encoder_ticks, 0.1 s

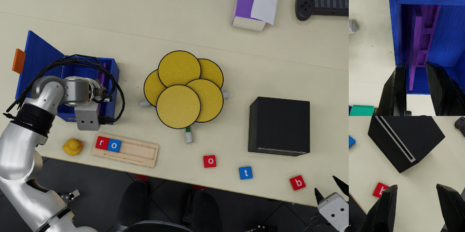R joints 50 -61 -56 -15 28 -3 54, 197 -331 151, 74 28 -62, 64 -57 51, 43. L joints -89 68 -76 27 37 -62 -46, 344 227 102, 29 2 -96, -12 99 -2, 21. Camera 134 -1 846, 24 4 -97, 16 -99 0
2618,1354,1416,1872,2372,2018,2659,43,1041,2823,1187,2350,2471,1341,1527,21

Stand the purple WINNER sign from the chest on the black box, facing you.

2618,1354,1416,1872,2372,2018,2659,44,1030,2806,1191,2376,2517,1312,1561,20
